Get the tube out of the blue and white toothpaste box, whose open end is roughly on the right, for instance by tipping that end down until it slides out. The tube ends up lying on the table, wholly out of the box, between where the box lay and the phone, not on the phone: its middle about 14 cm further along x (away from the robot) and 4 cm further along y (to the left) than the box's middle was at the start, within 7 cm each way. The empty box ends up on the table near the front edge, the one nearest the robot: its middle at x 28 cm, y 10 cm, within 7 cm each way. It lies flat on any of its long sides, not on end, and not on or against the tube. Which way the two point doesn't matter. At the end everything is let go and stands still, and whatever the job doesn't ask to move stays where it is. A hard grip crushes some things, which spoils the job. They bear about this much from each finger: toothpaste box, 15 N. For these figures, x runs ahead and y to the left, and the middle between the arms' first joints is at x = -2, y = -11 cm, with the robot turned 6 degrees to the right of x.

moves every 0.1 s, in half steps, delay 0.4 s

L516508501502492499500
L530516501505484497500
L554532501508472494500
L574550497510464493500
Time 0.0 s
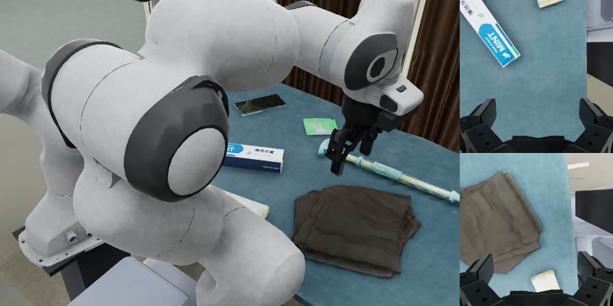C539 R559659432496600499427496431085e477572351 L469661518498600496429496430085e386573437

L566554492505470494500
L567564491504470495500
L569568493504468495500
L565564495504468495500
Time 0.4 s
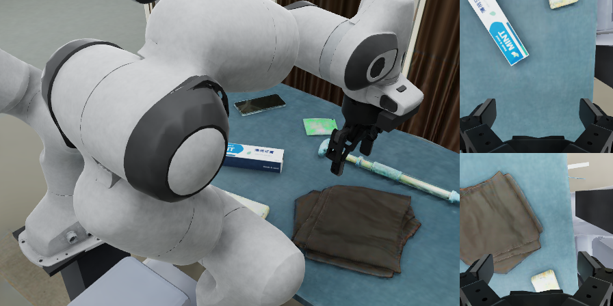C539 R559659432496600499427496431085e477572351 L473661519501600501434501425085e387572437

L567570494502468496500
L568576496502468496500
L569578497502468496500
L569584497500470497500
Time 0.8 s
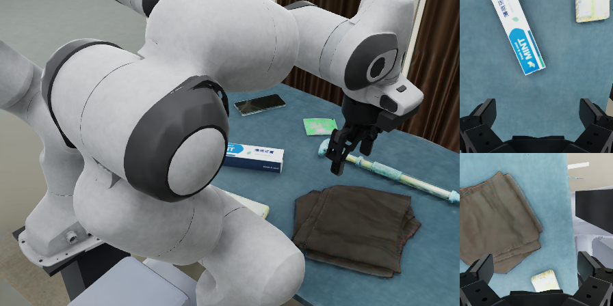C539 R559659432496600499427496431085e477572351 L483668519504600507446508416085e393570440

L569588497497472500500
L569586500498474501500
L571588503497476502500
L569588507498480504500
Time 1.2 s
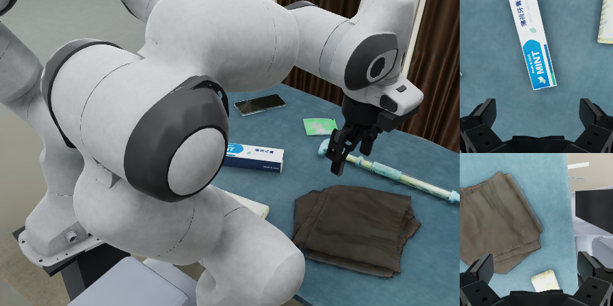C539 R559659432496600499427496431085e477572351 L492676519505599511459512410085e402567446

L565586508498482504500
L549570507497488502500
L542562504497490502500
L533554506498492501500
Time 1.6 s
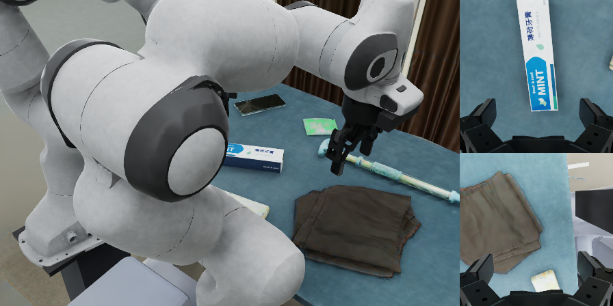C539 R559659432496600499427496431085e477572351 L501688518505599512471513405085e414565454

L531546505501494502500
L527542503
L524538500498496501500
L522534499
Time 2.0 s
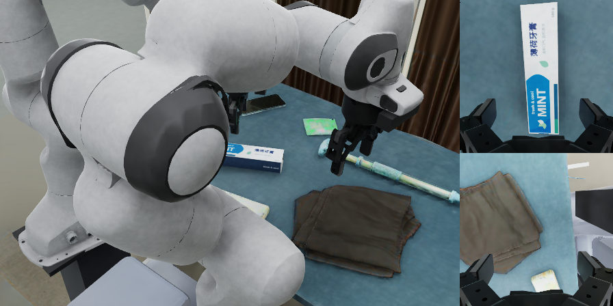C539 R559659432496600499427496431085e477572351 L507697519503599511476512404085e424566465

L518530502
L518530502501496502500
L517528503
L517528500
